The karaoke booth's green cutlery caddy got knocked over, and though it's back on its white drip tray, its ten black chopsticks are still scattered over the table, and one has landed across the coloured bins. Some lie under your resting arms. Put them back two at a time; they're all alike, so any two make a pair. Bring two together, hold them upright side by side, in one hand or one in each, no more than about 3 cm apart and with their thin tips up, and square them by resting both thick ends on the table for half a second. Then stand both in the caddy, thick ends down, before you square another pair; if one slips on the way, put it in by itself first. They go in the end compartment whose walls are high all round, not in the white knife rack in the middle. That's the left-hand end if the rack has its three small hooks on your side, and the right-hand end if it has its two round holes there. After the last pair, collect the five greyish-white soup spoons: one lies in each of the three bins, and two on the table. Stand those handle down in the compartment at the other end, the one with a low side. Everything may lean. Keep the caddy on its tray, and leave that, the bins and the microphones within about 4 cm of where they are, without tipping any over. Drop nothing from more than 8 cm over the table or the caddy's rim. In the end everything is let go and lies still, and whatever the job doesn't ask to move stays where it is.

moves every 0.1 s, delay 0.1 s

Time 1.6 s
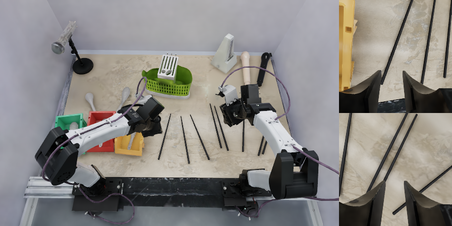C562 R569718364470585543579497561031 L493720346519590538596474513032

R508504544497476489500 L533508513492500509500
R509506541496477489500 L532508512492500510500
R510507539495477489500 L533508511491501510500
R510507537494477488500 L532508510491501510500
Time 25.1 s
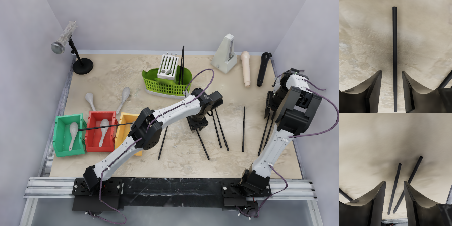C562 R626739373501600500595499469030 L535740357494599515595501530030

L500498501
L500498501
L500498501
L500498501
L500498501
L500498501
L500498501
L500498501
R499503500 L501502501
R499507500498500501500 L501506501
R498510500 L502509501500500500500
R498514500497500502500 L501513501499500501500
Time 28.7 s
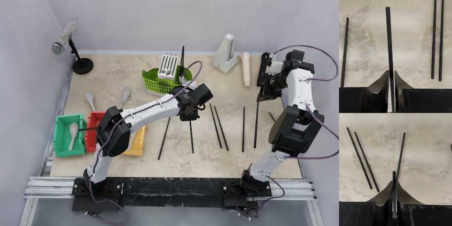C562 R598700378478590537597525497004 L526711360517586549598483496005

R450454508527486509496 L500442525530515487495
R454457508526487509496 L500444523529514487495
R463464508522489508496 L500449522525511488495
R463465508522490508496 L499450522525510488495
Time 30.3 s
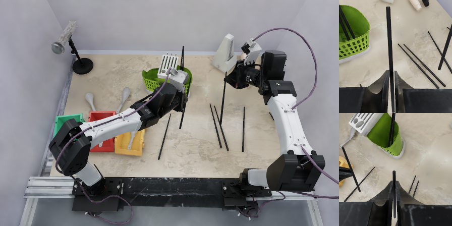C562 R556671383442543569581528551004 L520690372560536571579481442005

R465464502528490508496 L498448506528514485495
R456467499531488509496 L494453505530516484495
R452466497533486509496 L491453506532516484495
R453467498533486510496 L491453505533516484495
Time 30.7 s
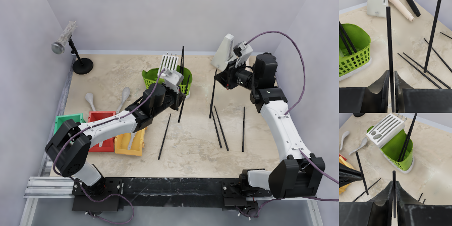C562 R544669383433527569574523563004 L518689375570521568572484432005

R455469497533487510496 L492455504534516484495
R457478496531488510496 L493466504532515486495
R459488496528489509496 L493479505529513488495
R467503498522491507496 L496496503523510492495
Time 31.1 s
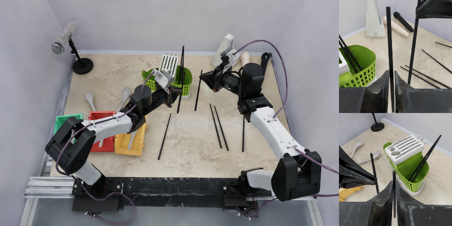C562 R530669383423508563564513576004 L515687379578501563562492422005

R474512498517494506497 L498503501519508493495
R484504498514497505496 L499494497516506494495
R489506497512498504496 L500497497514504494495
R493506497510499503496 L499498497512502495495
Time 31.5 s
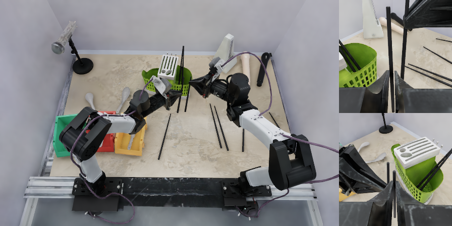C562 R523677382419502558558510581004 L516695381581496558558495419005

R495512497508500503496 L499502497511501495495
R496515497506501502496 L499506496508501497495
R497510497507501502496 L499500496509501496495
R498504498507501503496 L498494497509500496495
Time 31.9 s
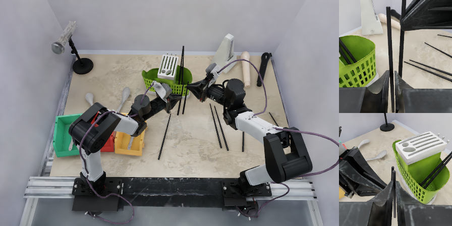C562 R521686382418503558558510581004 L516703381581495558558496419005

R499500498508501503496 L498494496509500496495
R500497498507501503496 L497496496507500498495
R500498496506501502496 L497499495505501499495
R500501496504501501496 L497502495503501500495
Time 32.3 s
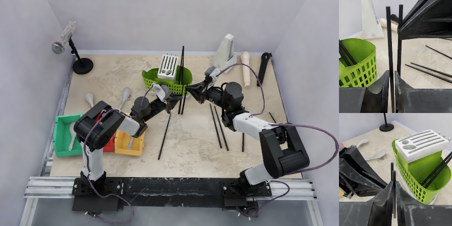C562 R521687382419500558558508581004 L516703382581491558558497419005

R500505496502500500496 L497505494
R501508496 L497508494
R501510496 L497510494501501502495
R501510495 L497510494
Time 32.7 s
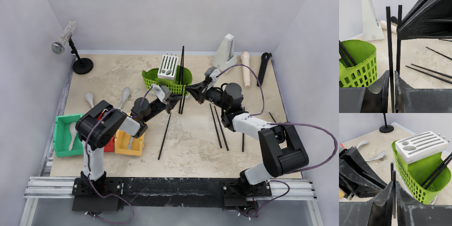C562 R521687383419498558558508581004 L517703382581488558558498419005

R501510495 L497510494499501503495
R502510494 L497510494499501503495
R502510494 L497510494499501503495
R502510494 L496510494499501503495
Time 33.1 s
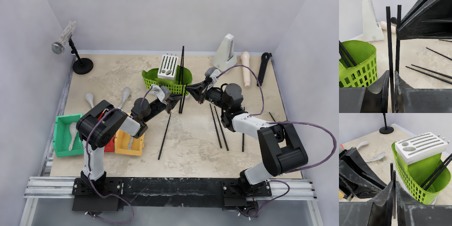C562 R521687383419497558558507581004 L517703382581488558558498419005

R502509495 L497510494499501503495
R501510495 L497510494499501503495
R501509496497500498496 L498510496499501503495
R501509497497501498496 L499510497498501503495
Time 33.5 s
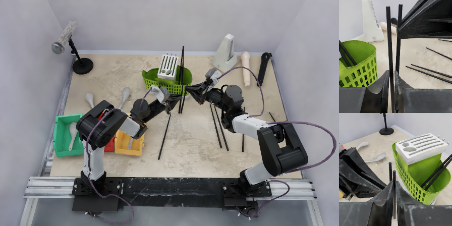C562 R521687382419496558558506582004 L516703381581487557558500418005

R501509498496501498496 L499509498498500503495
R501509498496501498496 L499509499497500503495
R501509499496500498496 L499509499497500503495
R501509500496500499496 L499508500497500502495
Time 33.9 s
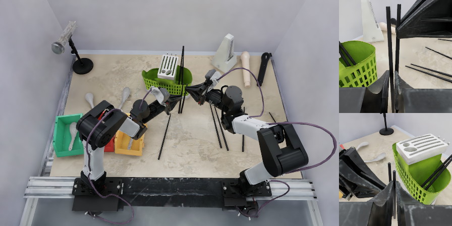C562 R521687381419496558558505581004 L516703380581487557557501418005

R501508500496500499496 L499508500497500502495
R501507500497500499496 L500507500497500502495
R501507500497500499496 L500507499497500502495
R501507500497500499496 L500507499497500502495
R501507500497500499496 L499507500497500502495
R500507500497500499496 L499507500498500502495
R500507499497500499496 L500507500
